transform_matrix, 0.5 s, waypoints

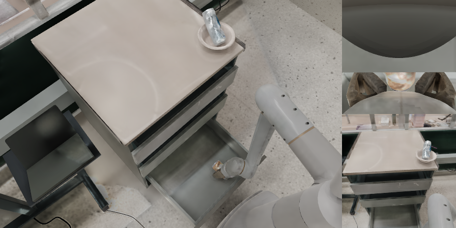R 331 -84 101, 29 1 -96, -4 100 0, 99. Camera 209 391 1598, 35 -29 -89, -64 -77 0
matrix: -0.957 -0.044 0.286 0.331 -0.042 0.999 0.013 -0.084 -0.286 0.001 -0.958 0.101; gripper: 0.099

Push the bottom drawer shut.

matrix: -0.960 -0.044 0.276 0.323 -0.041 0.999 0.015 -0.087 -0.276 0.003 -0.961 0.165
